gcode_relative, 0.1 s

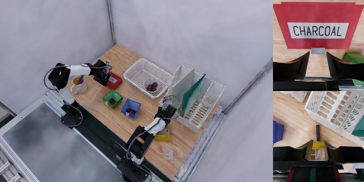R 365 -260 82, 58 33 -75, 49 -87 -1, 39. L 324 303 52, 41 3 -91, 5 -100 -1, 60. Camera -169 -454 1235, 43 35 -84, 63 -78 0

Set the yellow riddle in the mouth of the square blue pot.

T1 G91 G1 X0.7 Y0.7 Z-2.8 A0.0 B-0.2 C0.1 S37.9
T2 G91 G1 X0.0 Y0.0 Z0.0 A0.0 B0.0 C0.0 S59.8
